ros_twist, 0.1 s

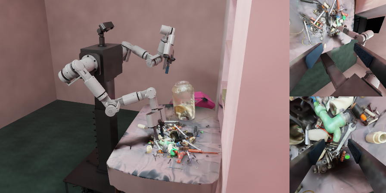R 513 -189 63, 23 -10 -97, -38 -92 0, 53. L 460 107 456, 0 -57 -82, 0 -82 57, 73. Camera 950 -1676 919, -32 88 -34, 94 34 0

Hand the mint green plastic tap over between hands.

right_twist: {linear: {x: 0.005, y: -0.014, z: -0.025}, angular: {x: 0.00, y: 0.00, z: 0.00}}
right_gripper: {position: 0.043}
left_twist: {linear: {x: 0.000, y: 0.000, z: 0.000}, angular: {x: 0.00, y: 0.00, z: 0.00}}
left_gripper: {position: 0.072}
